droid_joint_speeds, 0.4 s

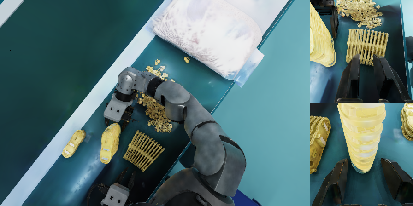R joints -56 -24 41 66 16 -38 82, 250 -43 16, -25 80 -55, 96 29 0, 47. L joints 18 27 -8 -51 11 29 -67, 119 28 81, 17 -84 -51, -98 -21 0, 17. Camera 136 -108 759, 8 -10 -99, -78 -63 0

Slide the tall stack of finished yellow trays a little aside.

[0.00, -0.01, 0.00, -0.03, 0.00, 0.02, 0.00, 0.68, 0.00, 0.00, 0.00, 0.00, 0.00, 0.00, 0.00, 0.79]
